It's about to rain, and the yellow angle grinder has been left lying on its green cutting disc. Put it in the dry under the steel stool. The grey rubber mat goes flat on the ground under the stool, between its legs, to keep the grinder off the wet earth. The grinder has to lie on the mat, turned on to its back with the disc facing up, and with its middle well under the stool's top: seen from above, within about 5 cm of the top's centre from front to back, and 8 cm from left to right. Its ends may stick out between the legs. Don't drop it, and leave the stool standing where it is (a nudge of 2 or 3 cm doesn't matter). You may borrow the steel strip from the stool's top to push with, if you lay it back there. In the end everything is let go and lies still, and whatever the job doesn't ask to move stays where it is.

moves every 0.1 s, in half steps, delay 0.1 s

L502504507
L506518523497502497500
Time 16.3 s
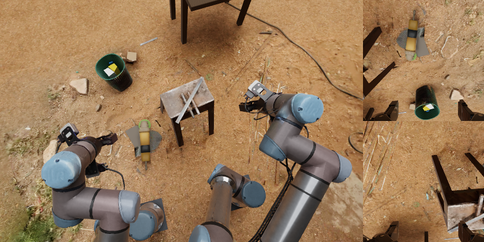C571 R568687335489588546404503473087 L415686297488587548403500476088

L513540548493506496500
L518570577488508492500
L522604605483512488500
L526640627480516483500
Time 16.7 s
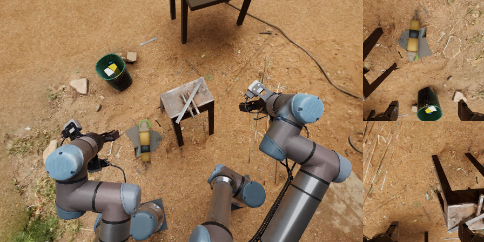C571 R568687335489588546404503473087 L417691303491589545402501479088

L527676644477518480500
L524714652474520475500
L517674616481516480500
L513700613480516477500
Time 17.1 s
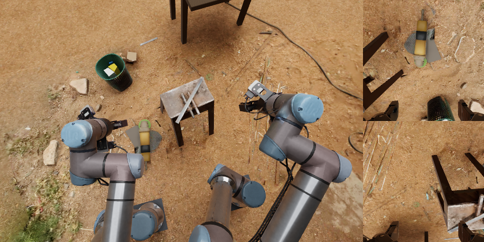C571 R568687335489588546404503473087 L420712321502593536401508486088

L508726605479516473500
L505686579484514478500
L502718574483514474500
L502746561482516469500
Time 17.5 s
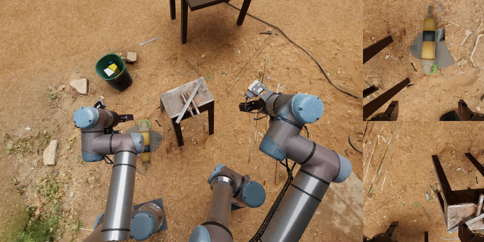C571 R568687335489588546404503473087 L421736332513595529402517491088

L501700544487512475500
L500728534487512469500
L500746515487512467500
L501770498489512461500
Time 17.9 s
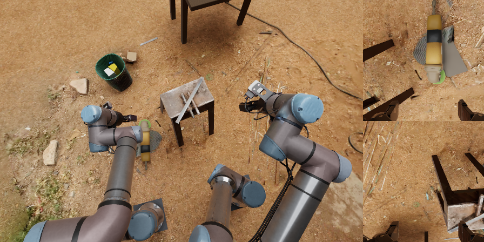C571 R568687335489588546404503473087 L421763338526594522404528495088

L500716492493510469500
L503718476493508469500
L506710460495506467500
L510710447495506467500
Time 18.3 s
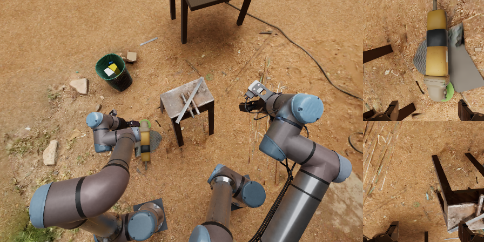C571 R568687335489588546404503473087 L421791337540590517409541498088

L512700439497504468500
L514674435499504470500
L514642441499502475500
L512602454500502481500
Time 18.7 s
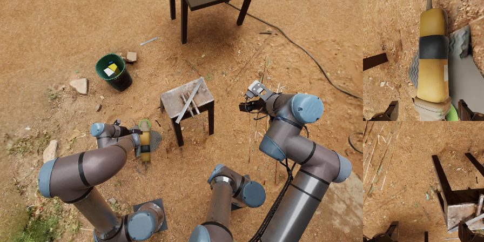C571 R568687335489588546404503473087 L423814330552584515415553499088

L507564469500500487500
L504538480500500494500
L501520490
L500510494
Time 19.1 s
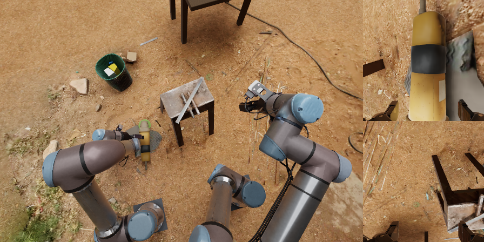C571 R568687335489588546404503473087 L424822326556582515418557499088

L501504498
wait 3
L506510502
L513520504
L519526506
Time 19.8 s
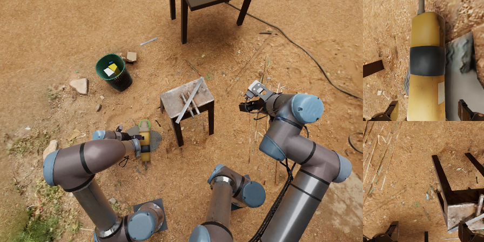C571 R568687335489588546404503473087 L424823326556581515418557499088

L523530507
L523530507
L521528506502502501500
L519524506
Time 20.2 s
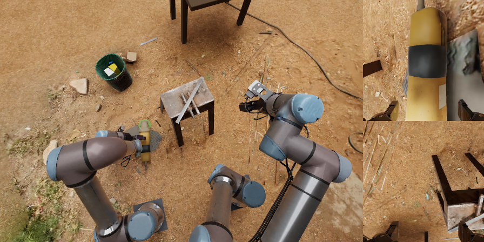C571 R568687335489588546404503473087 L427826327556581515418557499088

L517522505
L515520505
L515518505
L513518504
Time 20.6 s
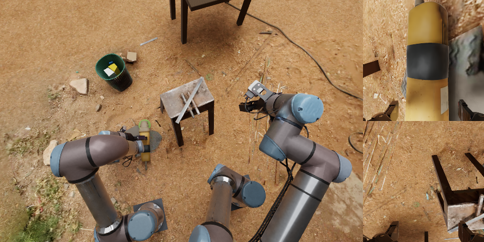C571 R568687335489588546404503473087 L428829327556581515418557500088

L513516506
L511514505
L511512505
L509512505
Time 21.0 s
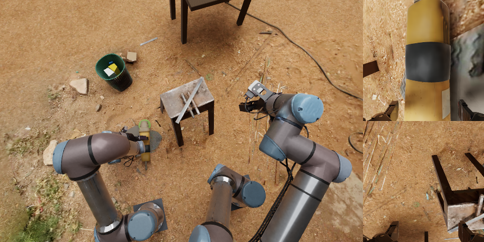C571 R568687335489588546404503473087 L430831327556581515418557500088

L509510505
L509510505
L507508504
L507508504
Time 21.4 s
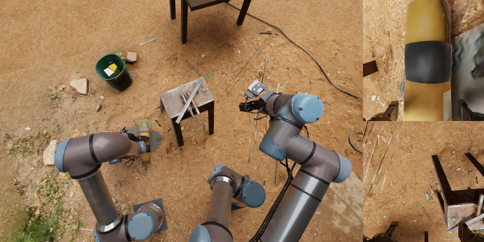C571 R568687335489588546404503473087 L431832328556581515418557500088

L507506504
L507506504
L506506506
L505506506499500502500
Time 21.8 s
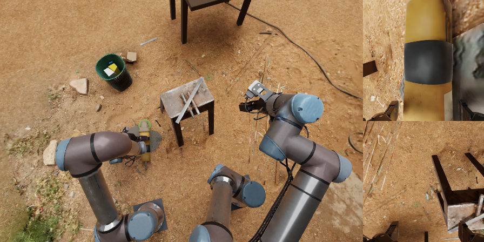C571 R568687335489588546404503473087 L431833328556581515418557500088

L505506506
L505506504
L505506504
L505506504
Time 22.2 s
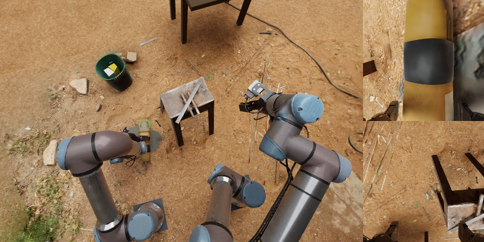C571 R568687335489588546404503473087 L432834328556582515417556500088

L505506504
L505504504502502501460
L503502503502502501460
L501502502502502501460
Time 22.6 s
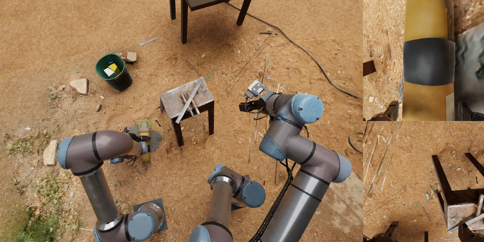C571 R568687335489588546404503473087 L432835328555582515417556500088

hold
L501500502500500500460
L499500502499500502460
L499500502499500502460
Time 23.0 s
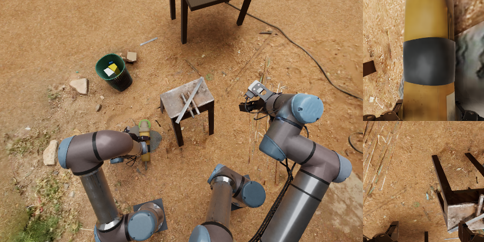C571 R568687335489588546404503473087 L433835328556582515417556500073

L499500502499500502460
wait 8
L493490502500502513490
L487480502503506524490
L484476504504508528490
L477470508506510533490
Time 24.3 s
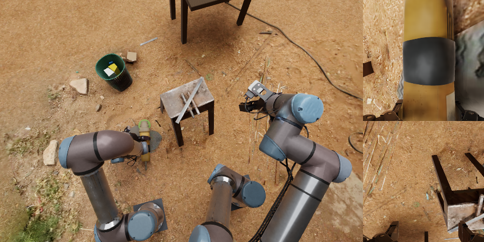C571 R568687335489588546404503473087 L432834328550585514414551502073

L471466512508510534490
L465466512508512536490
L471472512506508529490
L467476511506508527490
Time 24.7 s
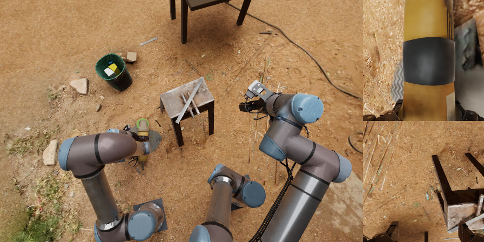C571 R568687335489588546404503473087 L428831329539591514408538507073

L465478512504508526490
L460480513504508526490
L456480514506508529490
L454480515506508527490
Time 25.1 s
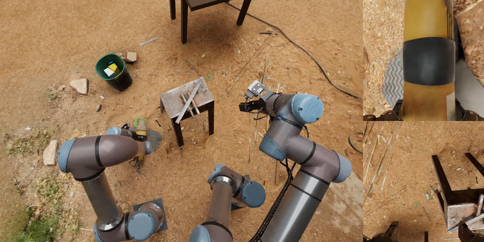C571 R568687335489588546404503473087 L424829330529595514404527511073

L454482515506508527490
L452482514506508527490
L451484516505508525490
L454484515505506525490
